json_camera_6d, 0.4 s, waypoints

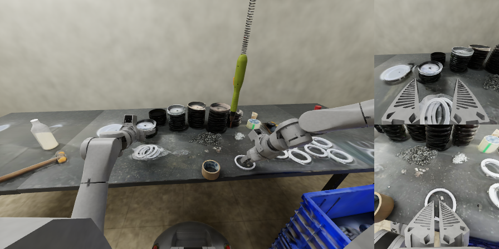R 306 197 734, -12 51 85, 97 -13 21, 12. L -252 34 790, 0 -9 100, 100 0 0, 118. Base. Camera 567, -1 -87 -50
{"right": {"position": [0.306, 0.197, 0.734], "rotation": [-0.216, -0.852, 0.478, 0.969, -0.128, 0.210], "gripper": 0.012}, "left": {"position": [-0.252, 0.034, 0.790], "rotation": [0.004, -0.996, -0.087, 1.000, 0.004, 0.003], "gripper": 0.118}, "base": [0.000, 0.000, 0.000]}

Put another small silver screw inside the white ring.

{"right": {"position": [0.171, 0.152, 0.701], "rotation": [-0.293, -0.850, 0.438, 0.940, -0.171, 0.295], "gripper": 0.019}, "left": {"position": [-0.252, 0.034, 0.791], "rotation": [0.004, -0.996, -0.087, 1.000, 0.004, 0.004], "gripper": 0.119}, "base": [0.000, 0.000, 0.000]}
